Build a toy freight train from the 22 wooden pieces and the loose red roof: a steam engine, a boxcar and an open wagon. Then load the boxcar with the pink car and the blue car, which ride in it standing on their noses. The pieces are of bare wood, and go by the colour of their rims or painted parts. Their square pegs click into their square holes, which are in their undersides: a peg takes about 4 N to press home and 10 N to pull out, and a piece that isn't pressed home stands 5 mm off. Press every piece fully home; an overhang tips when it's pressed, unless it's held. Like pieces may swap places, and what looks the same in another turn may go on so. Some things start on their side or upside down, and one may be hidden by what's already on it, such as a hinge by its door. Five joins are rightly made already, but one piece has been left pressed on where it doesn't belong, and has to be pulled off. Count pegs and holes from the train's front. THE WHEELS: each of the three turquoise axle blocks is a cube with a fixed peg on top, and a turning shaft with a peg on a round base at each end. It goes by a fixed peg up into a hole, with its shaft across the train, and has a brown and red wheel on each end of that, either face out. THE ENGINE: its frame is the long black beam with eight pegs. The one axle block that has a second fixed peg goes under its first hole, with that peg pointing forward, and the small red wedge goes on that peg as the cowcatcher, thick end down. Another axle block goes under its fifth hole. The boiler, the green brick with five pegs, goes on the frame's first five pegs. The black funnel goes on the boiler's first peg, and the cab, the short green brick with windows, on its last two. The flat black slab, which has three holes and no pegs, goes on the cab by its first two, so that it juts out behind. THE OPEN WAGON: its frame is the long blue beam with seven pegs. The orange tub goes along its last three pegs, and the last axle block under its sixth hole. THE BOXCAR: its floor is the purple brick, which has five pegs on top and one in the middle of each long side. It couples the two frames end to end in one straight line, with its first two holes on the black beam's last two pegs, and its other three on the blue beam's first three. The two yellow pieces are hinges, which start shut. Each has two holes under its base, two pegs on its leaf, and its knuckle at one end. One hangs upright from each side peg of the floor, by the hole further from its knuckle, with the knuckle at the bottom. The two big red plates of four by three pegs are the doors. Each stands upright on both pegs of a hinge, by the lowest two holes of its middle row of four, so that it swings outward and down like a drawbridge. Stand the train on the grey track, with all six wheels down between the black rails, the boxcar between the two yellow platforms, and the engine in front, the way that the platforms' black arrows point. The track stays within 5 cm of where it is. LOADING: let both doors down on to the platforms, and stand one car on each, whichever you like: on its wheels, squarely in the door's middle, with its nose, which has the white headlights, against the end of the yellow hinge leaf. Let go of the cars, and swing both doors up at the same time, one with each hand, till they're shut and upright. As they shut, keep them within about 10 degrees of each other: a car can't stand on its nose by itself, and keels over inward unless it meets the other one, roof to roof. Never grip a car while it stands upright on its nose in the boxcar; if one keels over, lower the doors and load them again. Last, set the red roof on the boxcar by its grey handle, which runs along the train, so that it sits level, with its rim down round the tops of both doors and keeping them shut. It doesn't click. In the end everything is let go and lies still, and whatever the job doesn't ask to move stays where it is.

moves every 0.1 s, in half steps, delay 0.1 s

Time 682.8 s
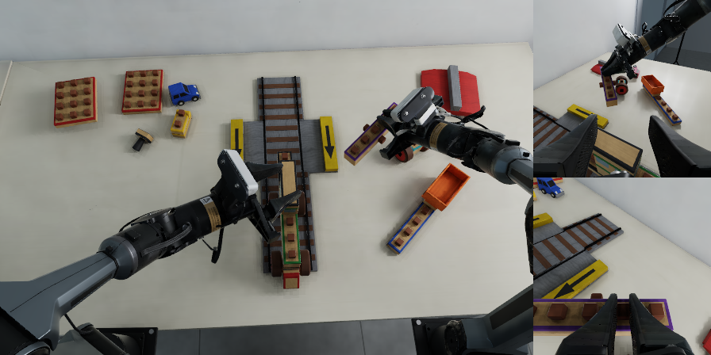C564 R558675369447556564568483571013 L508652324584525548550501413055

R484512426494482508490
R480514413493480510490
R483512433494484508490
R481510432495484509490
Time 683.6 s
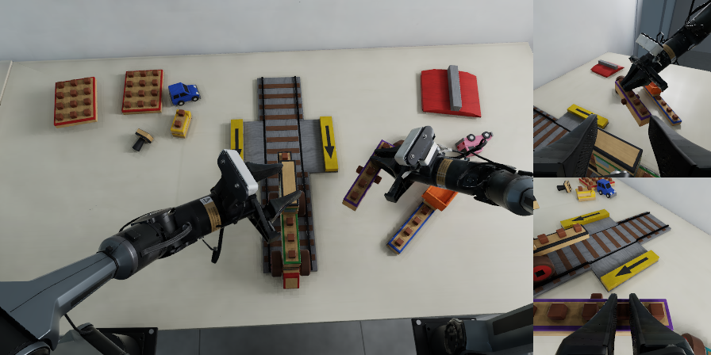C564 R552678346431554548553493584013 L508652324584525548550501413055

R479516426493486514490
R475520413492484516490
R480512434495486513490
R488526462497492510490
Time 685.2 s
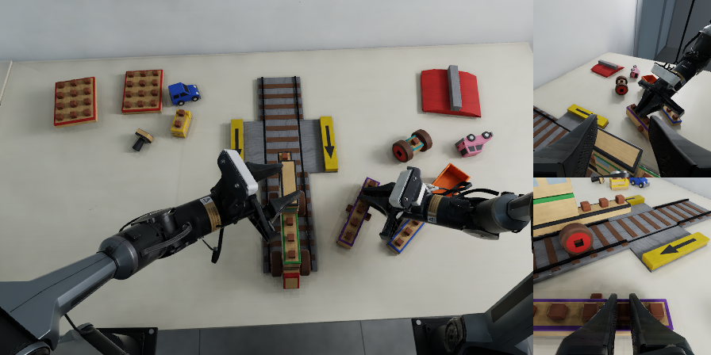C564 R549693335424550541545497589013 L508652324584525548550501413055

R497504492495502506490
R497504492495504506490
R497504492495504506490
R497504492495502504490
R498504490495502504490
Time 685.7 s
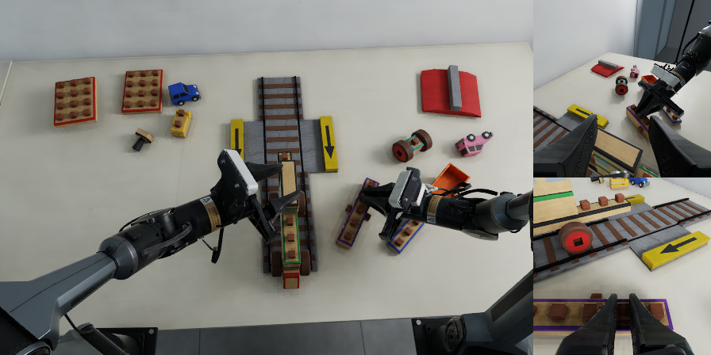C564 R549693335424550541545497589013 L508652324584525548550501413055

R498504490495502506490
R498504490495502506490
R498504490495502504490
R498504490495502504490
R498504490495502506490
R498504490495502506490
R498504490495502504490
R497504489495502506514
R497504489495502506514
R497504489495502506510
R498504490495502504500
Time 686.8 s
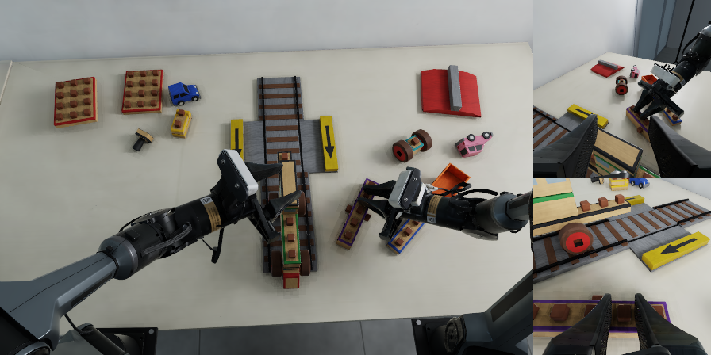C564 R549693335423550541545497589025 L508652324584525548550501413055

R498506490495502504500
R499506493495502504500
R517468489496504503500
R538428483498506499500
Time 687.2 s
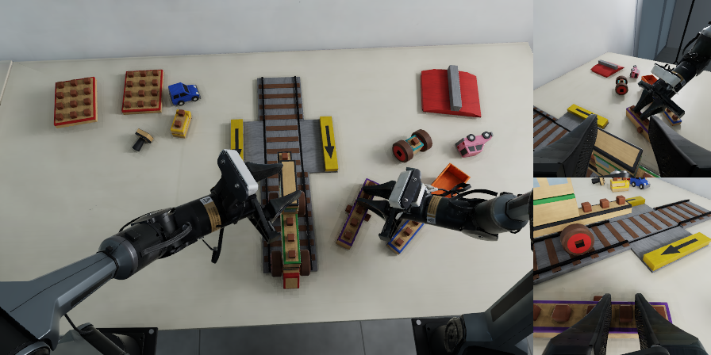C564 R549692335423549541546497589025 L508652324584525548550501413055

R546430510500518491500
R543456538504526484500
R533484542503524486500
R537486555506530485500
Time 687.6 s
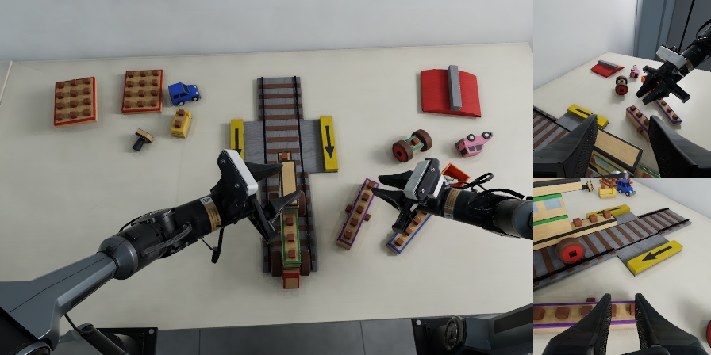C564 R556682338431552550554491584025 L508652324584525548550501413055

R539480563506534485500
R535482554505530487500
R540480557504534488500
R543476560504538488500
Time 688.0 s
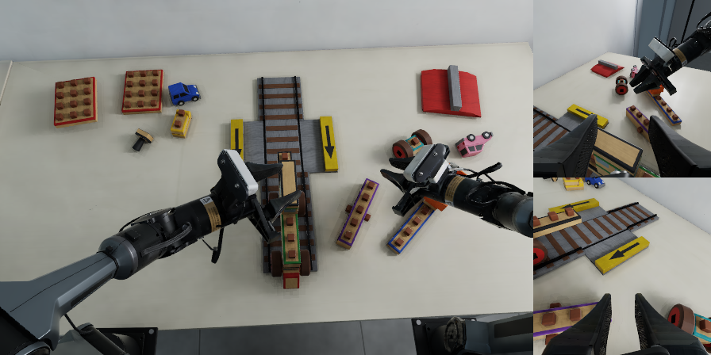C564 R562679348445556563566483573025 L508652324584525548550501413055

R533480549504532493500
R538476549503536495500
R543472552502540496500
R550466555499548497500
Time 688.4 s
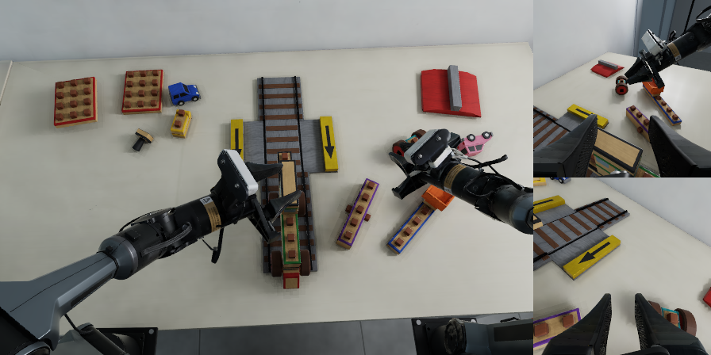C564 R566676355458556571576478561025 L508652324584525548550501413055

R554466553498552499500
R550470544495552502500
R547474535493552505500
R539480525488552510500
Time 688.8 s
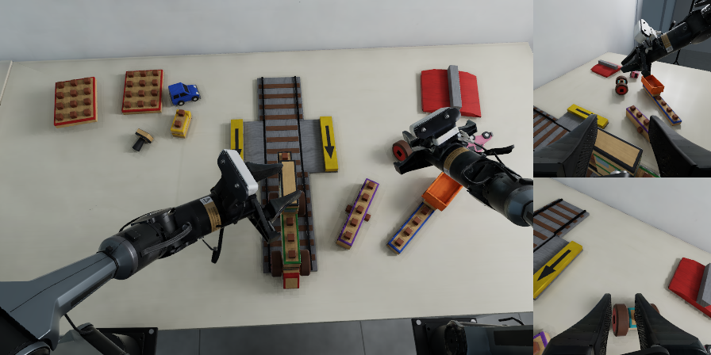C564 R574671363480558579590478539025 L508652324584525548550501413055

R536484518487550511500
R528492508484548514500
R522498500481548515500
R514504491478546516500
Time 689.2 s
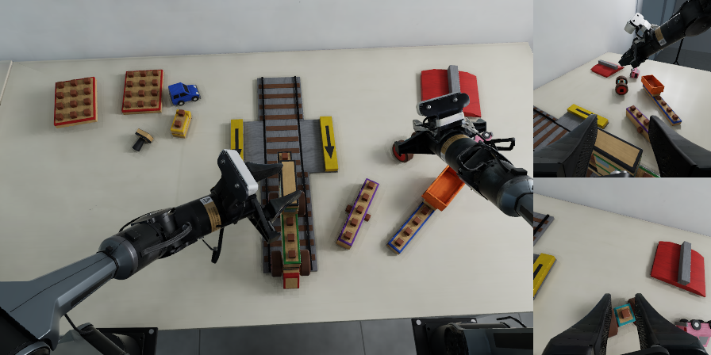C564 R578669365498564577598487513025 L508652324584525548550501413055

R507508486476544517500
R498516479473540518500
R490522472471538521500
R480530465467536521500
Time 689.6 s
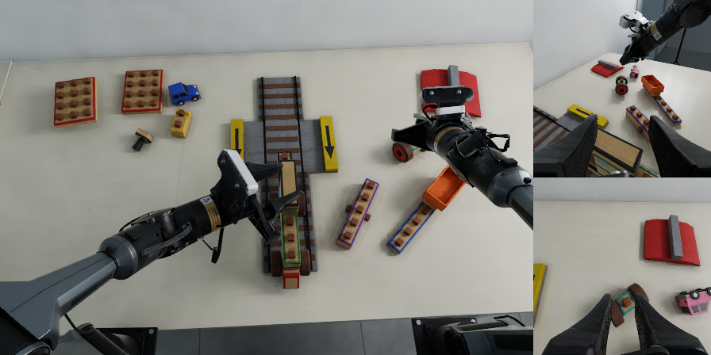C564 R578669363507572569600496494025 L508652324584525548550501413055

R474536459463534519500
R466540453461532518500
R460540448459530519500
R453542442457528518500
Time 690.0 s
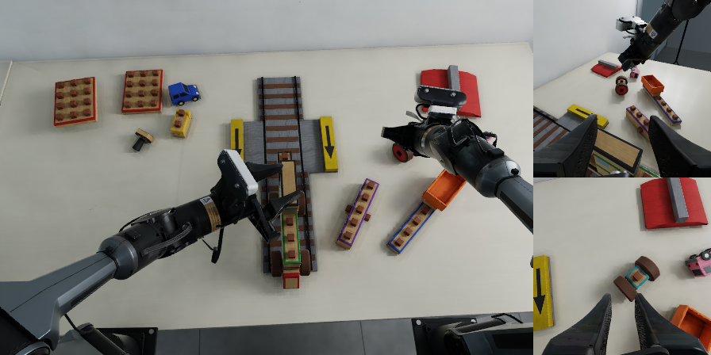C564 R573673357509584553597504477025 L508652324584525548550501413055

R449540438455526517500
R444540433453522516500
R442538429452520515500
R459528449466514509500
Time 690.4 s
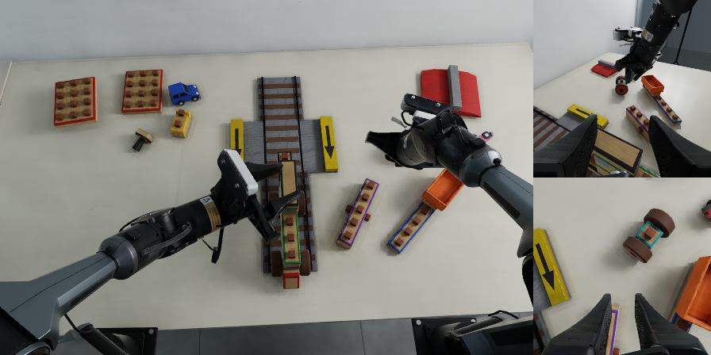C564 R563679347505596529593507463025 L508652324584525548550501413055

R460526448467512508500
R456526446465512507500
R462524451468510506500
R466528453469508504500
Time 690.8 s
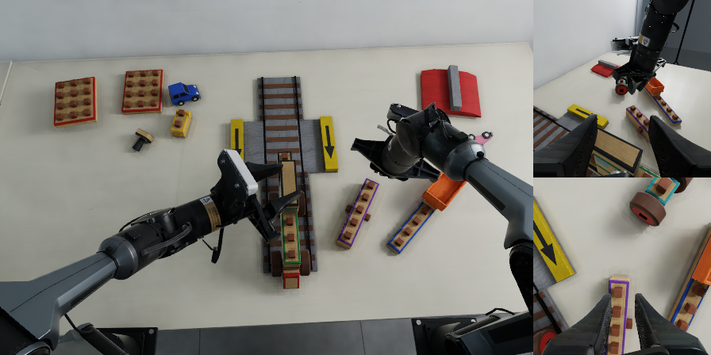C564 R556681341502599516591505458025 L508652324584525548550501413055

R472528458471508503500
R475528462474506502500
R477526466477506501500
R487520473482504500500
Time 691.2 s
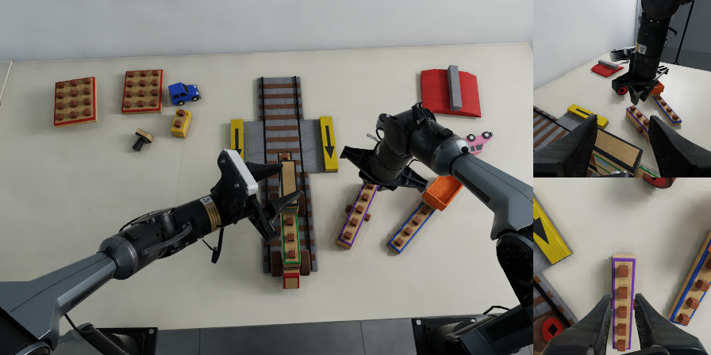C564 R552685336500600504590502456025 L508652324584525548550501413055

R493520483488504501500
R498520490493502501500
R500524491494502499500
R501528489494500499500
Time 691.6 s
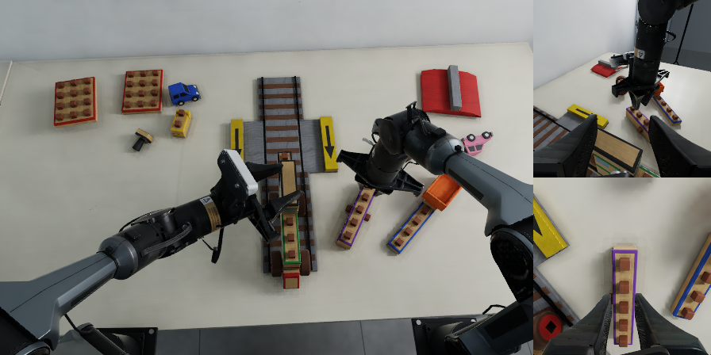C564 R551686335499600502589501455025 L508652324584525548550501413055

R501530489
R500530491
R500524491
R503520490
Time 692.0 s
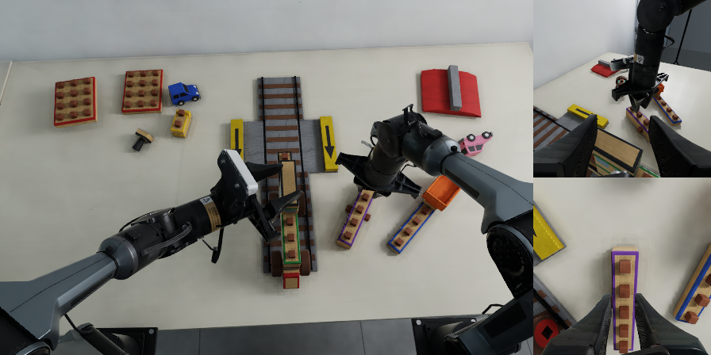C564 R551689335499600501589501455025 L508652324584525548550501413055

R503514490
R503514490
R501512489
R501514489
R501512489
R503512490
R501512489
R501512489
R501512489
R503512490
R503512490
R502510492
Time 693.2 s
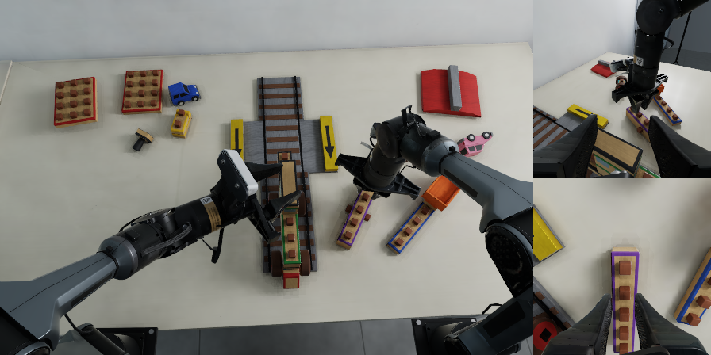C564 R551690335499600501589501454025 L508652324584525548550501413055

R502510492
R502508492
R502508492
R502508492
R502508492
R501508494
R501508494
R501506494
R501506494
R501506494
R500504496
R500504496
R502504496
R502504496
R499504497
R499504497
R500504496
R502504496
R501504498
R502504496
R501522498498500499530
